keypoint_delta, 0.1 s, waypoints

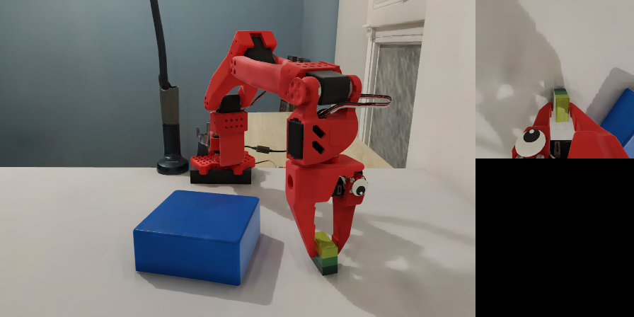R 92 192 326, 1 100 -4, -98 1 -18, 15. Camera 215, 0 30 96, 100 1 0

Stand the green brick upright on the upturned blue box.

R499499501487501494517501499
